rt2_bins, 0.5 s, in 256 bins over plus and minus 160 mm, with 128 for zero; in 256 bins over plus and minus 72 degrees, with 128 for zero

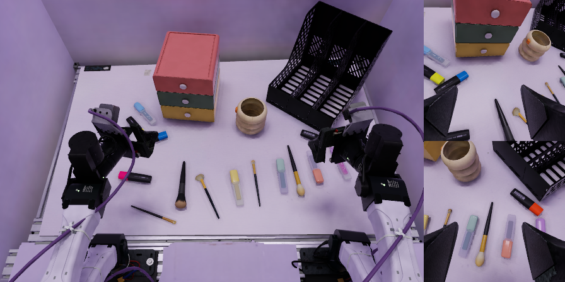R 274 -269 203, 88 31 -36, 29 -95 -12, 82. L 292 226 233, 90 -40 -17, -34 -90 27, 82. Camera -184 20 942, 53 2 -85, -1 -100 -3

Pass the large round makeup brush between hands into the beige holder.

0 125 131 103 127 161 122 30 128 128 128 128 128 128 0
